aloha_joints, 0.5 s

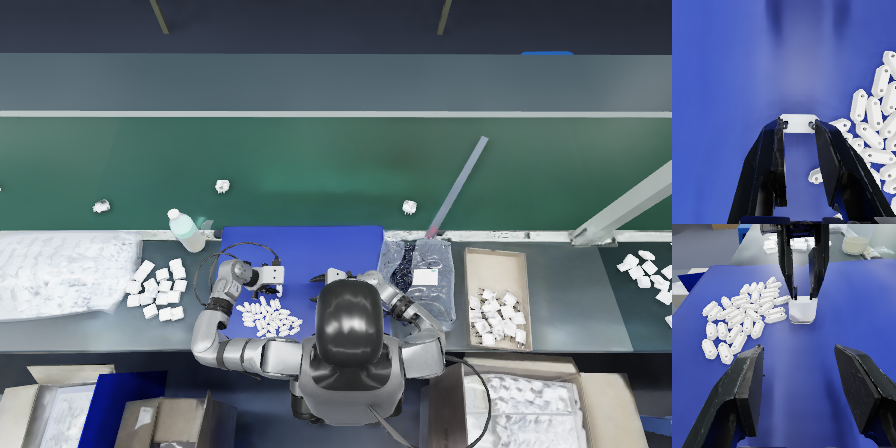R joints -34 -19 44 10 18 6 45, 222 94 60, -2 95 -31, 100 1 -1, 49. L joints -19 71 -18 2 -11 3 -71, 234 200 48, 5 -53 -85, -100 -2 -4, 21. Camera -125 38 1122, 47 -1 -88, 0 -100 1
[-0.325, 1.243, -0.315, 0.032, -0.186, 0.044, -1.239, 0.26, -0.601, -0.323, 0.768, 0.170, 0.313, 0.105, 0.782, 0.61]

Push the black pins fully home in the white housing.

[-0.318, 1.250, -0.331, 0.046, -0.176, 0.039, -1.230, 0.11, -0.601, -0.323, 0.768, 0.170, 0.313, 0.105, 0.782, 0.62]
